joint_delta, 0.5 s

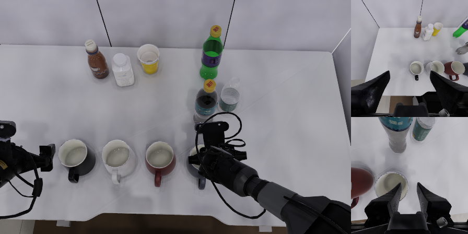R joints 48 97 -53 -32 46 62, 279 -137 105, 38 -15 -92, 7 -98 18, 37. L joints 0 48 -47 0 55 0, 227 308 264, 60 1 -80, 1 -100 0, 99. Camera 17 -29 947, 40 1 -92, 4 -100 0

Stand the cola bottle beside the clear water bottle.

R535422360462620521536 L500500500500500500501
